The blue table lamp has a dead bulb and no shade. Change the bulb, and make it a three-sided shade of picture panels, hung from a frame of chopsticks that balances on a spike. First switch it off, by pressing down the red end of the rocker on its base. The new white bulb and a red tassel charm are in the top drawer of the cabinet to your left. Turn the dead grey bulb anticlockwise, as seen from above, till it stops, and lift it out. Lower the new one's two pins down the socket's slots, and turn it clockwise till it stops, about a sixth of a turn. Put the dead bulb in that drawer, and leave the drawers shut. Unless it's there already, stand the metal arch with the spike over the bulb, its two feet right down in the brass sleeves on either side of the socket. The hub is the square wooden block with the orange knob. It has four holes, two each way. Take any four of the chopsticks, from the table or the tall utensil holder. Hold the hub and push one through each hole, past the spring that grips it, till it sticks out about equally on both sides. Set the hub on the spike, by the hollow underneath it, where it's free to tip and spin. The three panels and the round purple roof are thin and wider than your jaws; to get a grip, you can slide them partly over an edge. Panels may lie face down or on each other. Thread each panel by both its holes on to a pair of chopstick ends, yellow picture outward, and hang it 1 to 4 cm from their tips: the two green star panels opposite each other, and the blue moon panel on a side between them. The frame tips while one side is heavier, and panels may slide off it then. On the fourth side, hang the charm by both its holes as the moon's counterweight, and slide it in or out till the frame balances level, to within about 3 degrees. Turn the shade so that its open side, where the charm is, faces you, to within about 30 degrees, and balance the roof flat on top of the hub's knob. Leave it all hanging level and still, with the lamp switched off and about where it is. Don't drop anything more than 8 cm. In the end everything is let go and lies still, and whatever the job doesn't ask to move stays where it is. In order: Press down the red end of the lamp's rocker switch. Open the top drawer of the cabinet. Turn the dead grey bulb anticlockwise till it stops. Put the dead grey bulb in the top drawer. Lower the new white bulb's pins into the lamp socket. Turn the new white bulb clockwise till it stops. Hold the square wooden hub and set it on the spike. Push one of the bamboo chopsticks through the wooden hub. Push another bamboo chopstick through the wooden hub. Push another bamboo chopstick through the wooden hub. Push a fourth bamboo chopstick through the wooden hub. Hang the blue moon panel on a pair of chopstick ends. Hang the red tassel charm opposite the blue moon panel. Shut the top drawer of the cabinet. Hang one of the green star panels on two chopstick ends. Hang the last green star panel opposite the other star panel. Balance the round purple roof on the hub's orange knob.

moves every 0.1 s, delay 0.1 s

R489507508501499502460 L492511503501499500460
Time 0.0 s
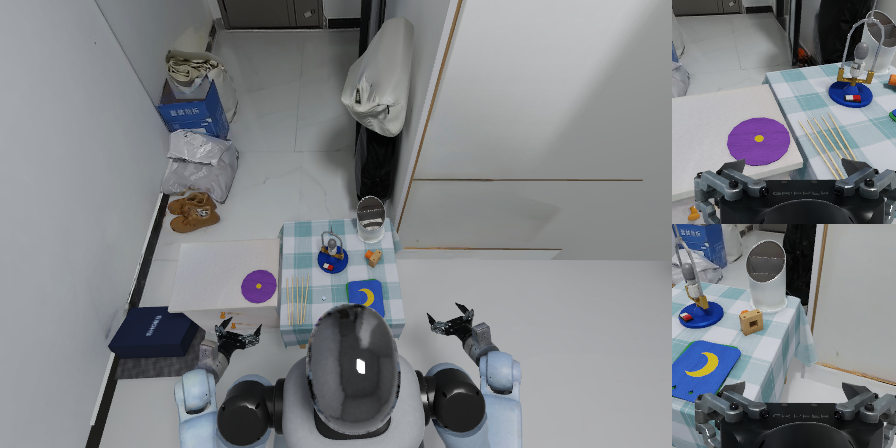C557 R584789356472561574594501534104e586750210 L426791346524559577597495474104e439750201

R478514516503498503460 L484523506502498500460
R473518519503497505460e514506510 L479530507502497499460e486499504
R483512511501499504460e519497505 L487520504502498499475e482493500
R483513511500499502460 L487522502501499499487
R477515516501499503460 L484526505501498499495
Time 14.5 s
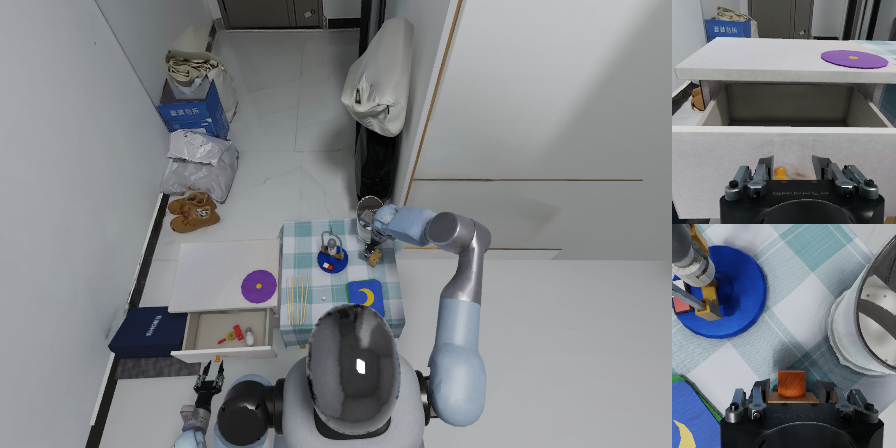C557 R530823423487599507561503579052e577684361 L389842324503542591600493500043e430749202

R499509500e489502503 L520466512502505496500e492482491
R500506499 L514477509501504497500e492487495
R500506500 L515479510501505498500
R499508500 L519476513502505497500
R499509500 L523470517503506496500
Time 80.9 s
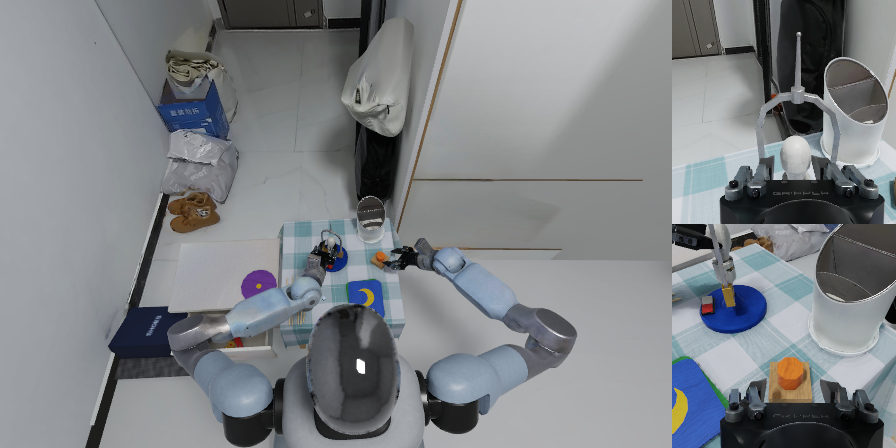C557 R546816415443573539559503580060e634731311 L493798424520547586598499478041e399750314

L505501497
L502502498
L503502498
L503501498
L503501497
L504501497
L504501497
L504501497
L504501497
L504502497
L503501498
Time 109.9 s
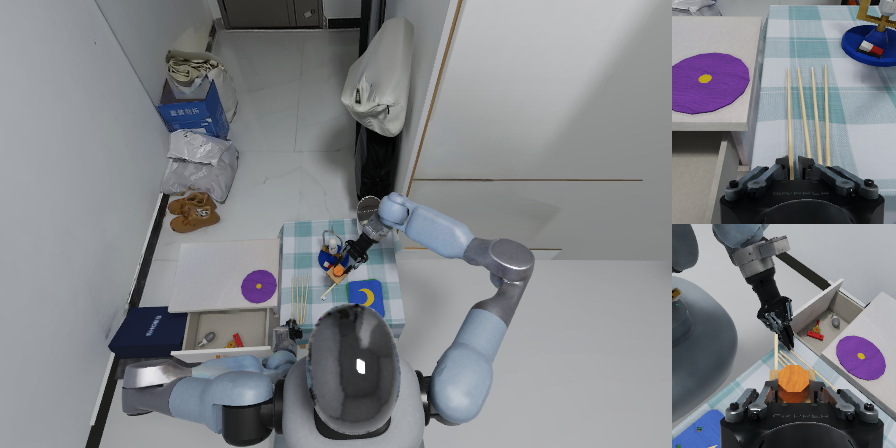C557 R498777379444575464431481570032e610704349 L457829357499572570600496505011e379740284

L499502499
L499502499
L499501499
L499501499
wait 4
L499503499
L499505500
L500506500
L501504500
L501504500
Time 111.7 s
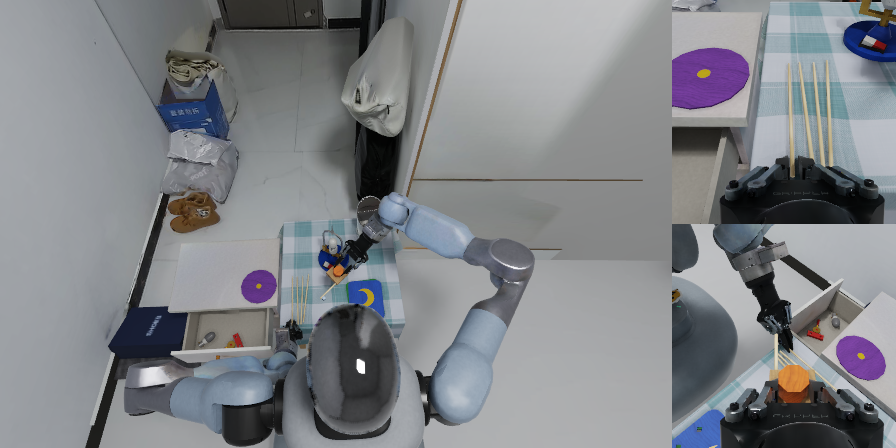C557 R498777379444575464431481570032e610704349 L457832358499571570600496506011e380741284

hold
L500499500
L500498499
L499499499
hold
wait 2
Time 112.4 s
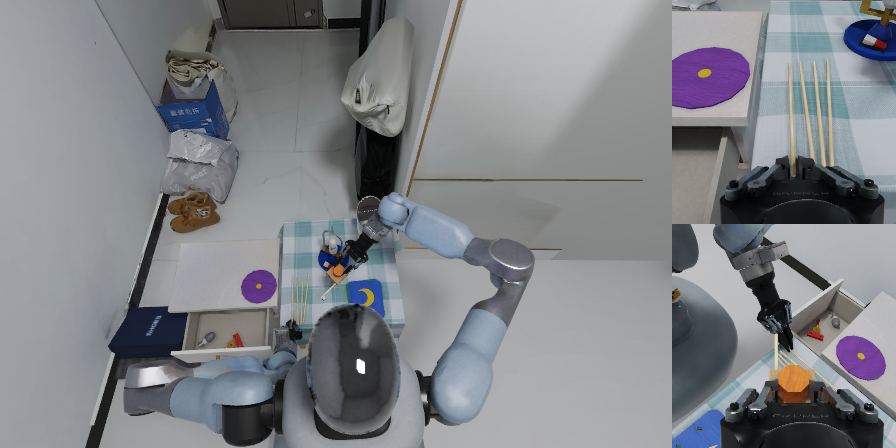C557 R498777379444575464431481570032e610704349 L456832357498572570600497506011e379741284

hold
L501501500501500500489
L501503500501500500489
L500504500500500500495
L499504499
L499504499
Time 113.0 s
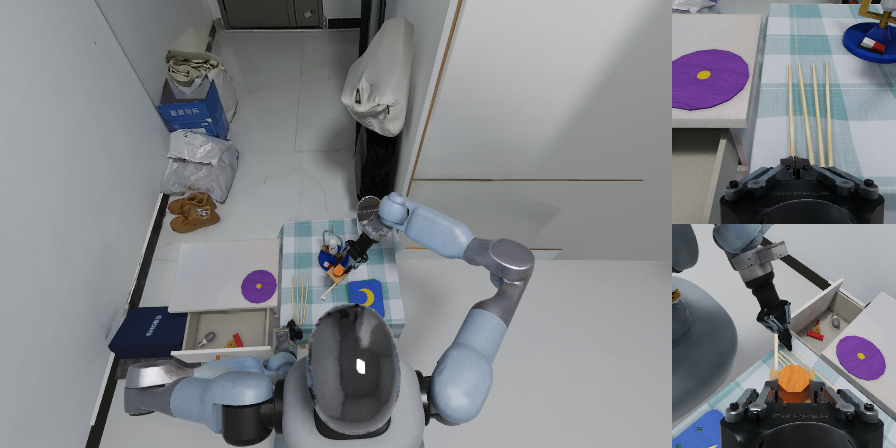C557 R498777379444575464431481570032e610704349 L457832358499571571600496506002e380741284

L499503499
L499503499
L499504499
L499504499
L499503499
L499504499499500500514
L499504499499500500508
L499504499499500500506
L499503499
L499503499
L499503499
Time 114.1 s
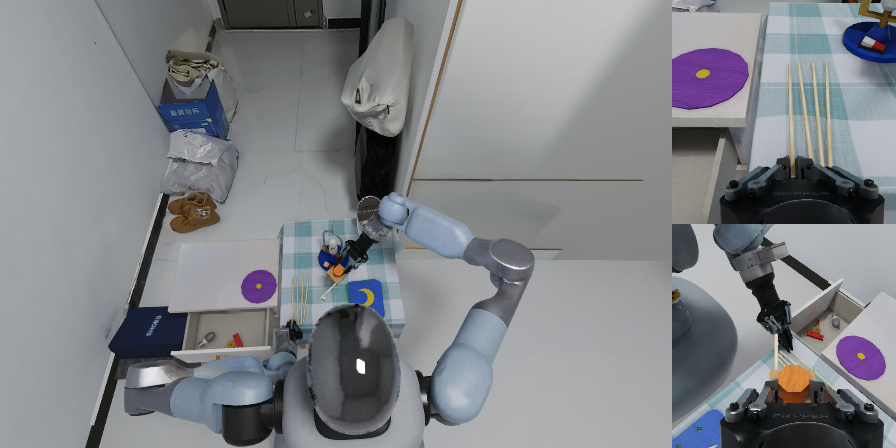C557 R498777379444575464431481570032e610704349 L457832358499571570600496506009e380741284

L499503499
L499503499
L499503499
L499503499
L499503499
L499503499
L499503499499500501491
L499504499499500501491
L498504499500500500495
L498503499
L497503498
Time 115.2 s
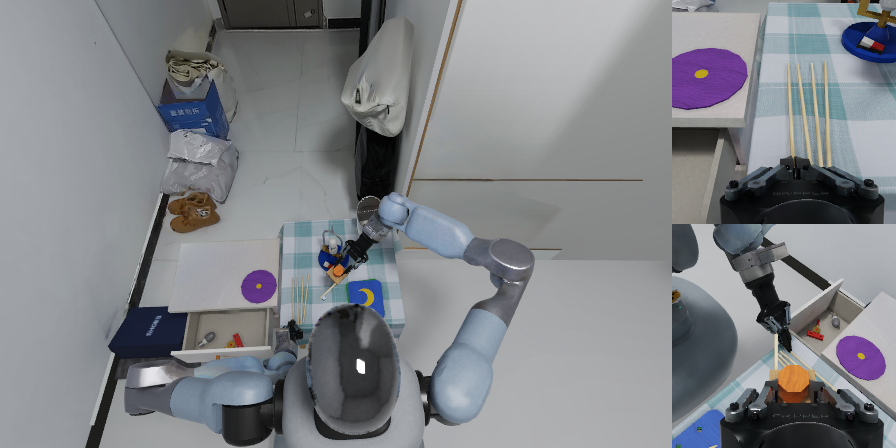C557 R498777379444575464431481570032e610704349 L457832358500571571600495505003e380741284

L497503498
L497503498
L498503498
L498503498
L498503498
L498503498
L498503498
R509498507 L499496499
R519496514500502499490 L499489500501500500498
R515496514 L500476501
R506497507 L502466502
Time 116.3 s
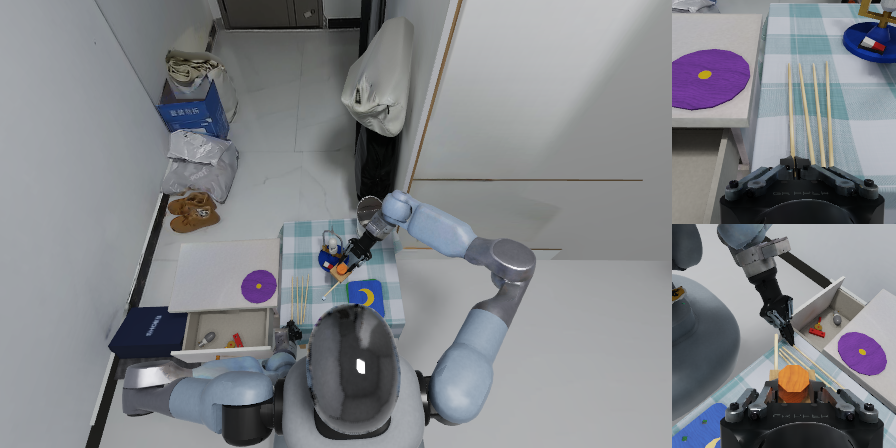C557 R503776382445576465431482571032e610703348 L456829357499571570600496505003e378737283

L506466506497506495498
L509472509494513492498
Re499492501 L508475518495514491498
Re499490501 L512481521494514490498
L513485526495513490498
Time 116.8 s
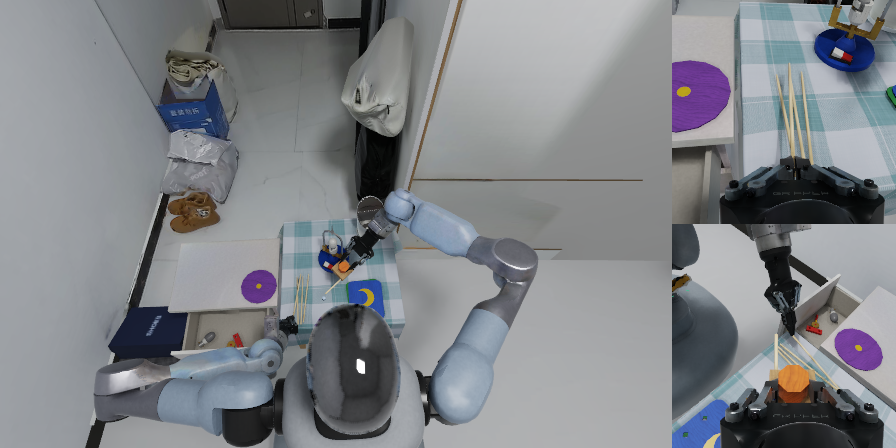C557 R503776382444575465432482571032e611702348 L462819359523578559597482487003e372724280

L511488529496512490498
L512490526495512489498
L510491525495511488498
L507491521495511488498e501502501
L505492517495510488498e501504502
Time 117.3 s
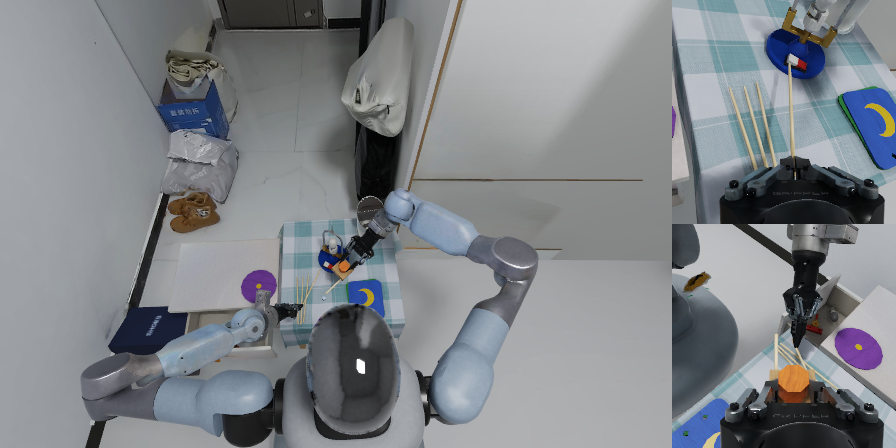C557 R503776382444575465432482571032e611700348 L469815367551575542586459469003e371718280

Re498492501 L502491509495509486498
Re498491502 L500489504495510486498
L492486499495509487498
L490482495495508486498
L485478489495508485498
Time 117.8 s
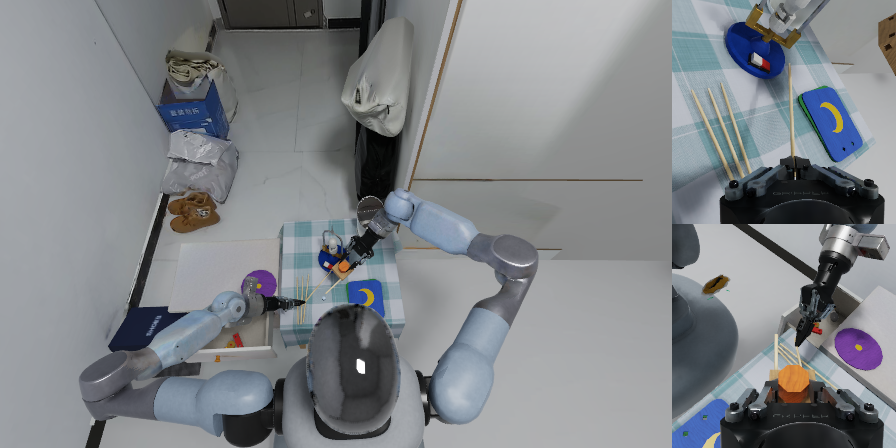C557 R503776382444575465432482571032e610698349 L470809365576561523564434461003e370717280

L484475486495507485498
L483473485495505486498
L486472485496505488498
L489476488497504490498
Re498493501 L493479492498503492498
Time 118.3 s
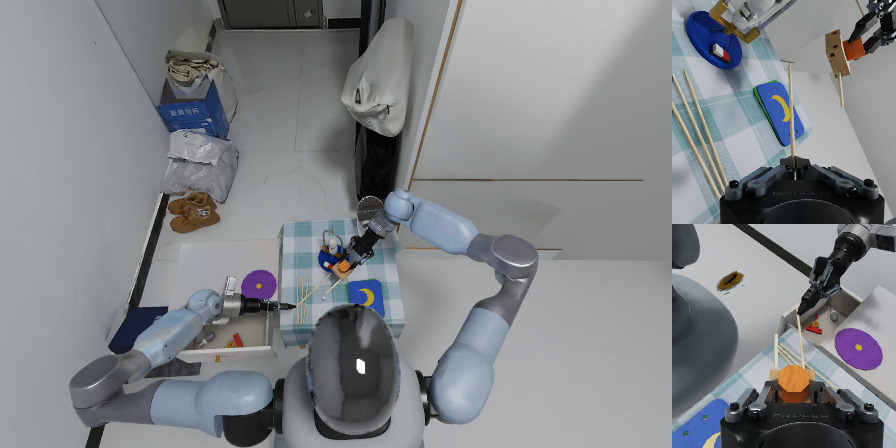C557 R503776382444575465432482571032e610698349 L464795356591541510541418461003e369713276

Re498492501 L495483493499502494498
L497484494499502496498
L498487495499501496498
L499488497500501497498
L498491498500501497498
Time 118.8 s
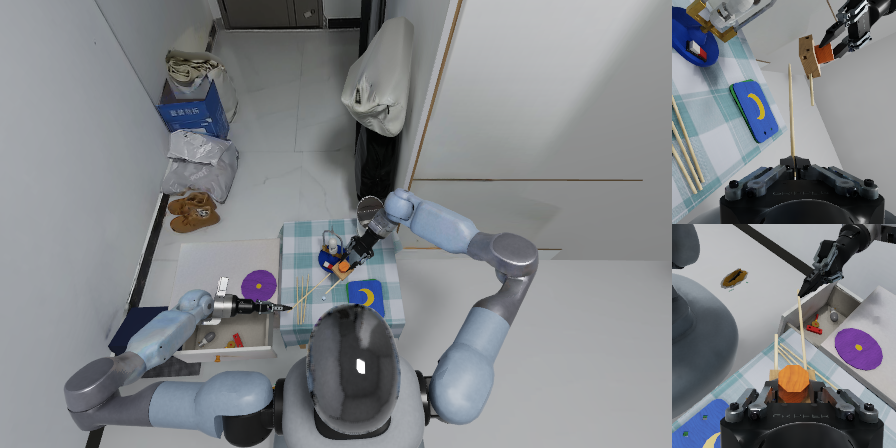C557 R503776382444575465432482571032e610696349 L463788353594534506533414462003e369711275

L499492498
L499493499500501498498
L500492498
L500493498500501498498
Re498494501 L500493498
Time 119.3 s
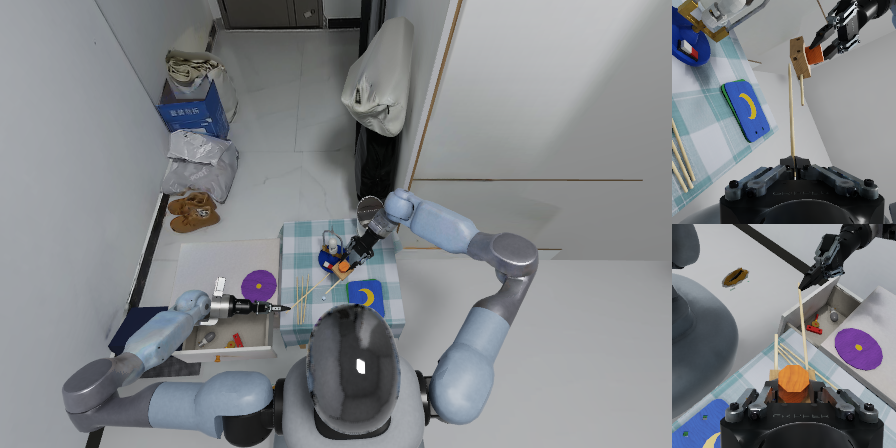C557 R503776382444575465432482571032e610696349 L462785351595530505530412462003e369710274

Re498494501 L500495500
L500497501
L501497501
L501497501
L501497501
L501498501
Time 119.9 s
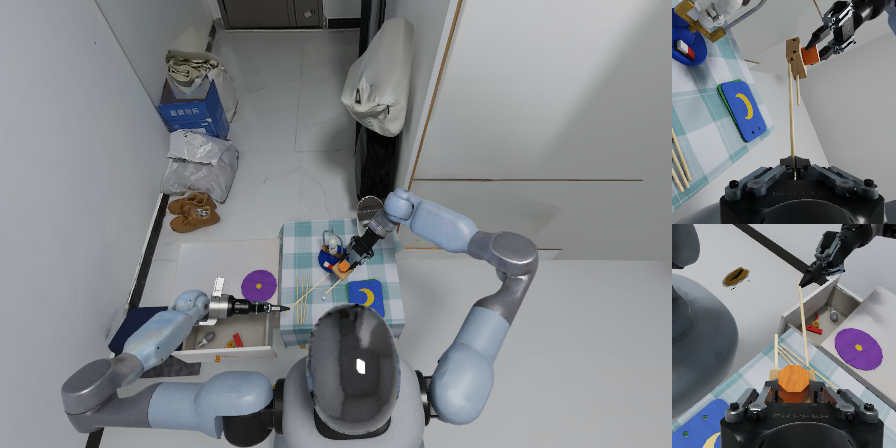C557 R503776382444575465432482571032e609695349 L462784351595530505529412462003e369710274

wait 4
R498500499
R495501498500499501490
R495501498
R496501498
R495501499
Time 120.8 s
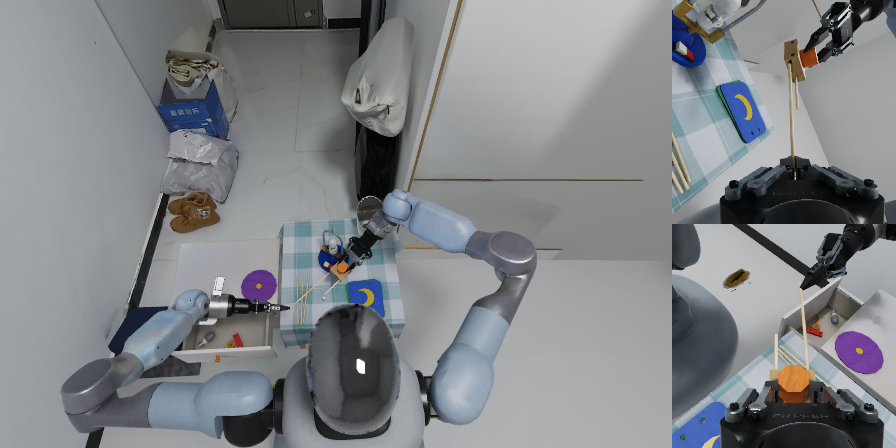C557 R501776381444575465431481570032e608695350 L462784351595530505529412462003e369710274

R495501499
R497500498
R500500500
hold
hold
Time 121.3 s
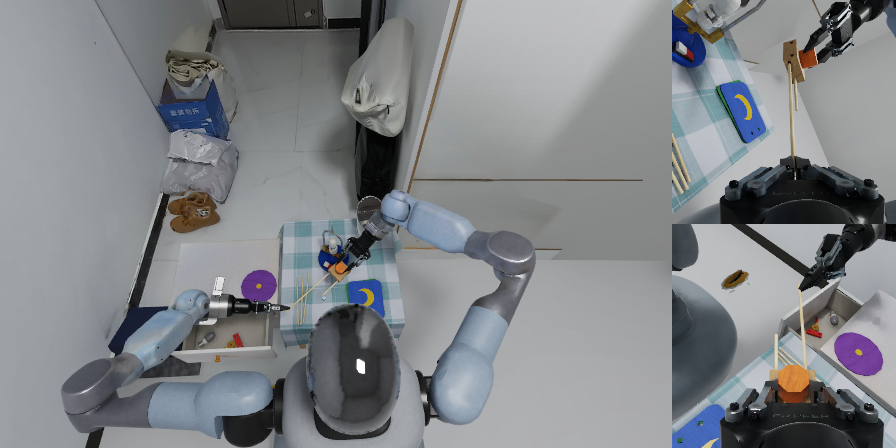C557 R500776381444575465431481570032e608695350 L462784351595530505529412462003e369710274

hold
R498500499
R497500497
R495501495
R496501496
R495500495
R500500500
R500500500500500500490
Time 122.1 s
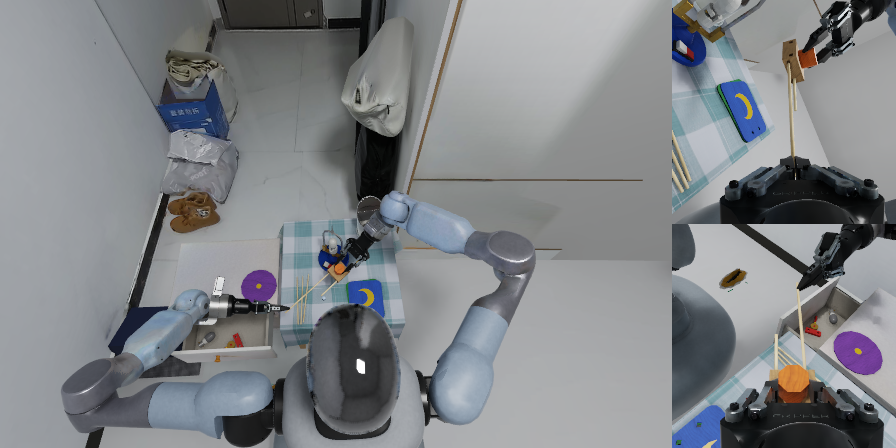C557 R499777381444575465431481570032e608695350 L462784351595530504529412462003e369710274

hold
hold
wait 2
R501500501
R503500502
R505500504
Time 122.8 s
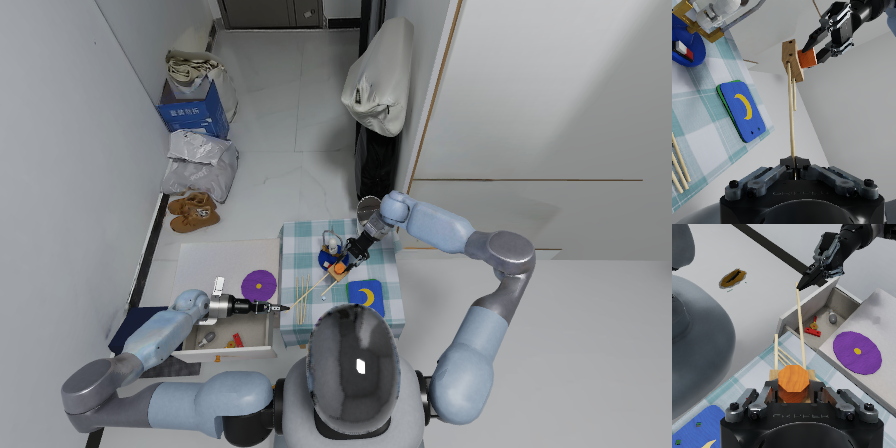C557 R499776381444575465431481570032e608695350 L462784351595530504529412462003e369710274

R505500504
R503500504
R502500502
R502501502
R502501502
R502500502
R502500502
R502500502
R502501502
R502501502
R501500502
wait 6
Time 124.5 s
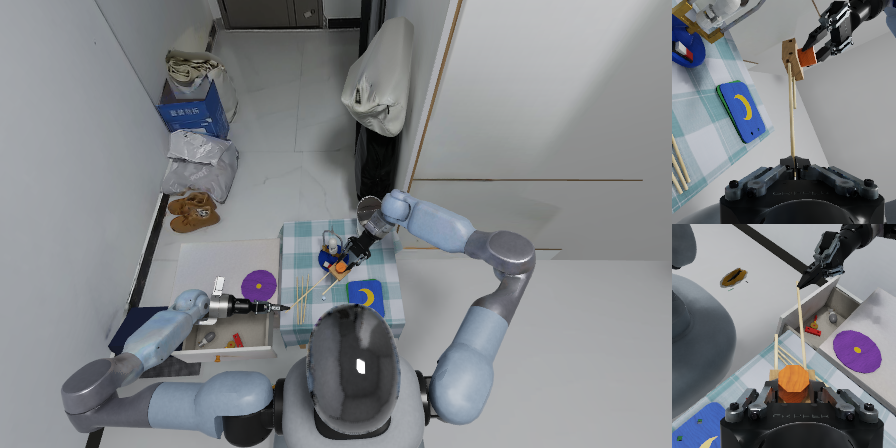C557 R500776382444575465431482570032e608695350 L462784351595530505529412462003e369710274

hold
R500500498
R500499497500499500490
R500499497
R500499498
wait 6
R498500498
R496500497
R495500496
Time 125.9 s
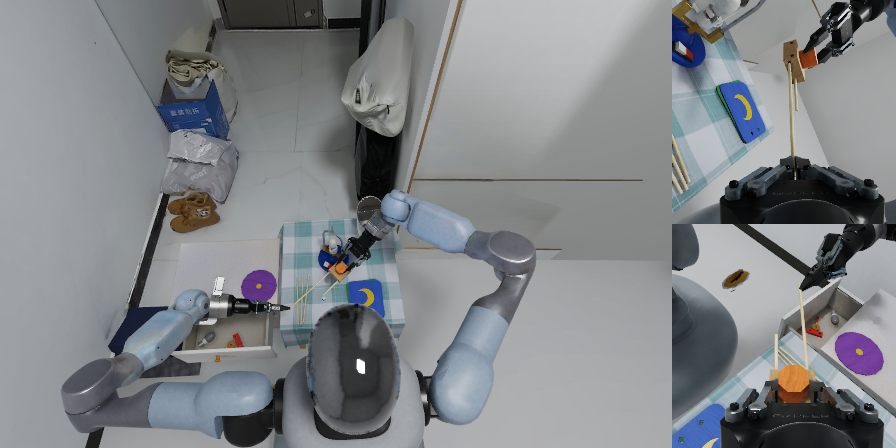C557 R500776380444575465431482570032e608695350 L462784351595530505529412462003e369710274

R496500497
R495501496
R495501496
R495501496
R497501498
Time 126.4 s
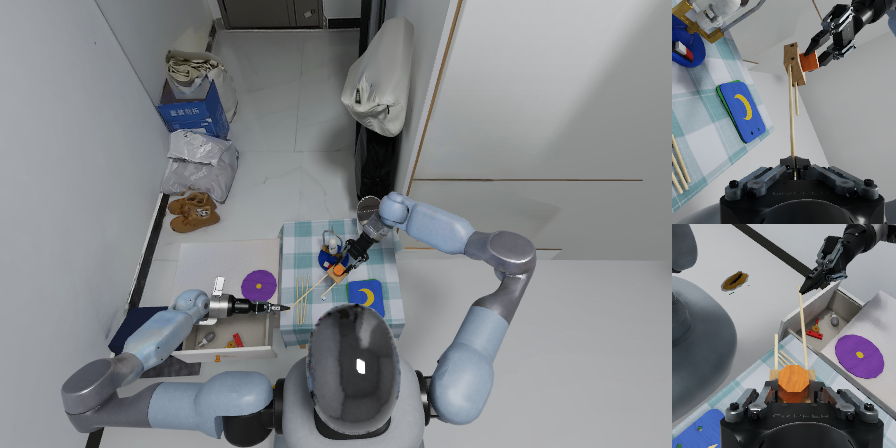C557 R498776379444575465431482570032e608695350 L462784351595530505529412462003e369710274

hold
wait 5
L509499507
L518499515
L523497520
L522497520
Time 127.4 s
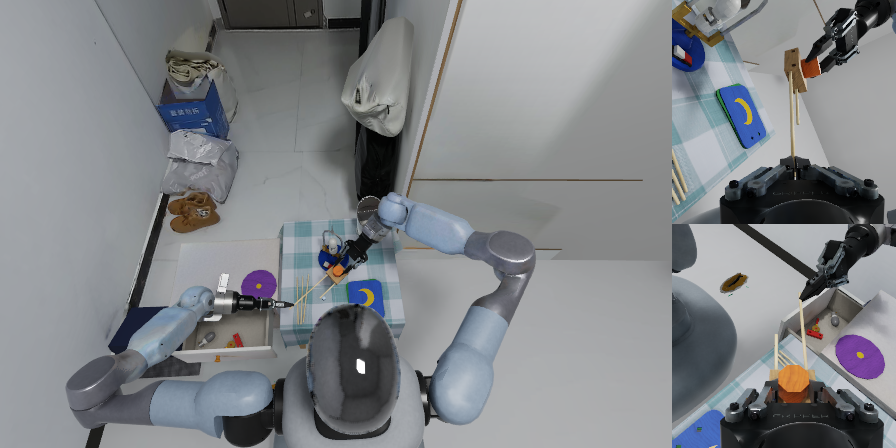C557 R498776379445576465431482570032e608695350 L468784356595530504529412462003e370713278

L522497521
L522497521
L513497513
L511497511
L512498513e504502516
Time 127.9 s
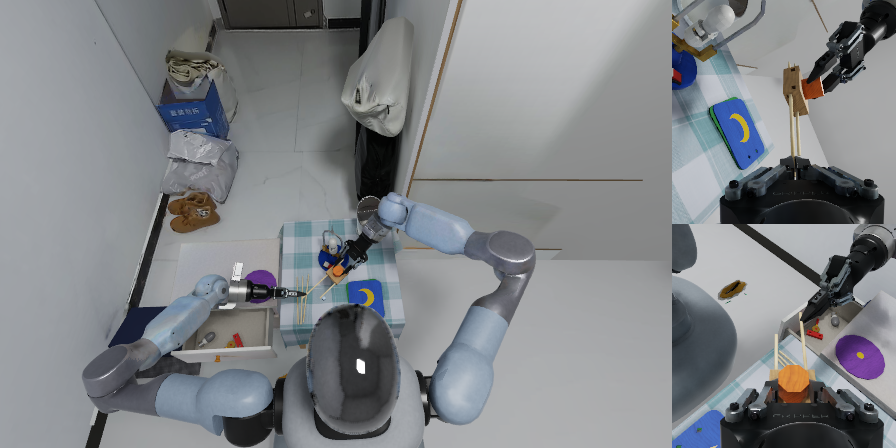C557 R498776379444575465431482570032e608695350 L476783364595530504529412462003e371719285

L514498514e504501518
L507498508
L506498506
L507499507
L507499507
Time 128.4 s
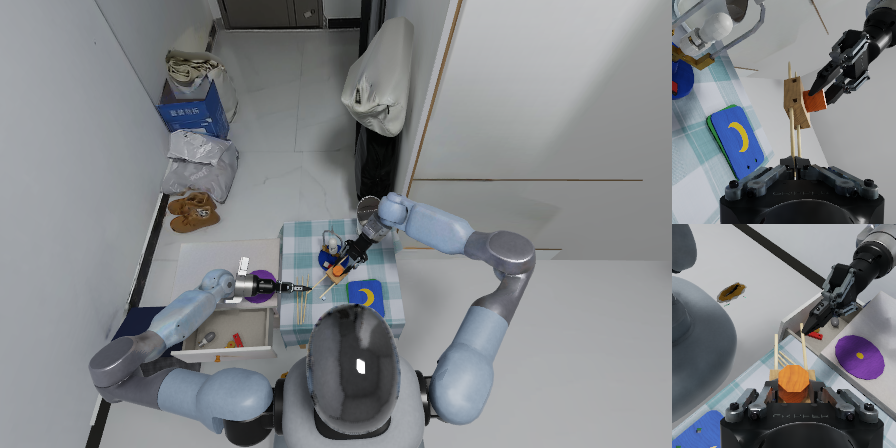C557 R498776379444575465431482570032e608695350 L480783368595530504529412462003e373720290

L506498506e502496511
L505498505e502493511
L505499505
L505499505
L505499505
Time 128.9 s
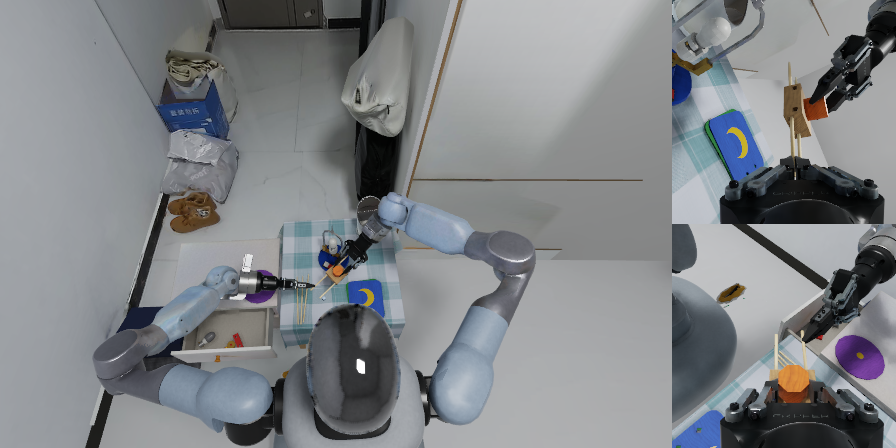C557 R498776379444575465431482570032e608695350 L483783371595530504529412462003e373719293

L503499503
L501499501e501494506
Le500494506
hold
hold
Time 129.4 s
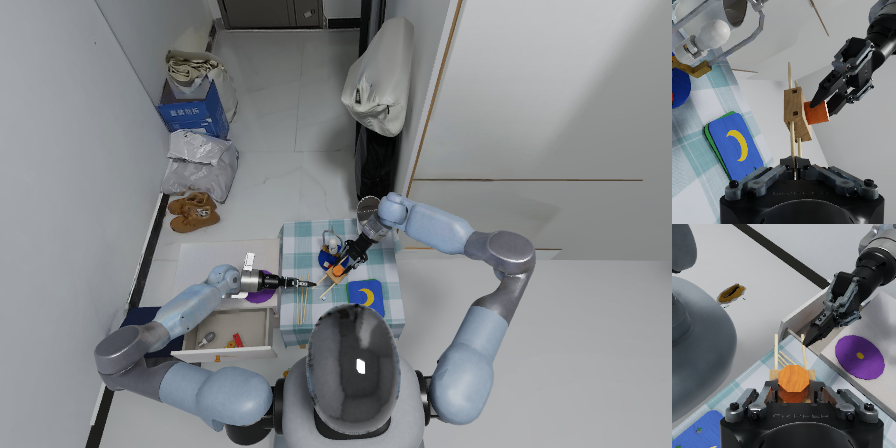C557 R498776379444575465431482570032e608695350 L483783372595530504529412462003e374718295

hold
hold
L500499500500501499514
L500499500500501499509
L500501501500500500506
hold
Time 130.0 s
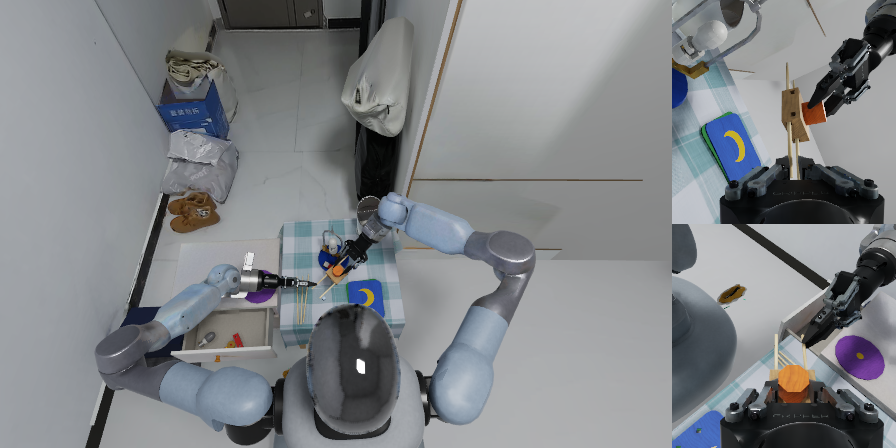C557 R498776378444575465431482570032e608695350 L483782372596529504528412462011e374718295

hold
hold
L495499500
L489497499
L479494500
L473493500
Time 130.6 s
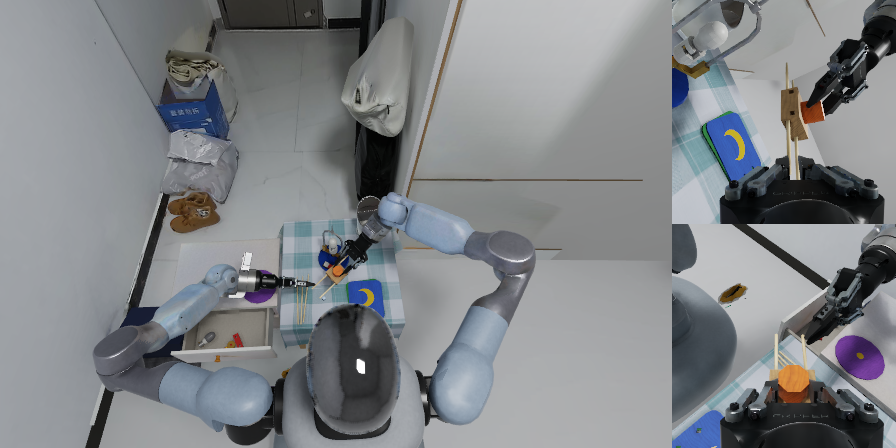C557 R498776378444575465431482570032e608695350 L480781371596529503528412462011e373716292

L482497502504494505500
L493503503508488509500
L504508497510488509500
L507516494508489510500
L508523492507489511500
